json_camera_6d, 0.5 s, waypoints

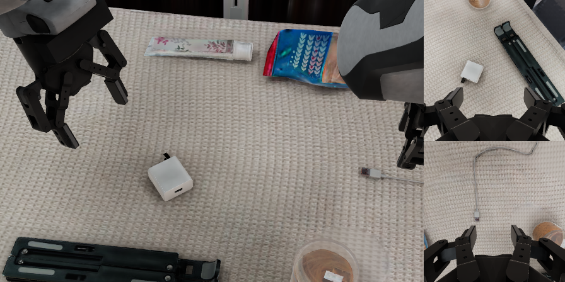R 251 0 870, -2 57 82, -18 80 -57, 50. L -149 -27 886, 35 76 55, -61 63 -48, 85. Camera 868, 0 -58 -81
{"right": {"position": [0.251, 0.000, 0.870], "rotation": [0.983, 0.163, -0.089, -0.184, 0.802, -0.568], "gripper": 0.050}, "left": {"position": [-0.149, -0.027, 0.886], "rotation": [0.710, 0.173, -0.683, -0.613, 0.630, -0.478], "gripper": 0.085}}

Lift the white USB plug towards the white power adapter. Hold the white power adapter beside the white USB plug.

{"right": {"position": [0.252, 0.025, 0.986], "rotation": [0.975, 0.195, -0.106, -0.220, 0.794, -0.567], "gripper": 0.050}, "left": {"position": [-0.084, 0.002, 0.993], "rotation": [0.389, 0.073, -0.918, -0.837, 0.444, -0.320], "gripper": 0.085}}
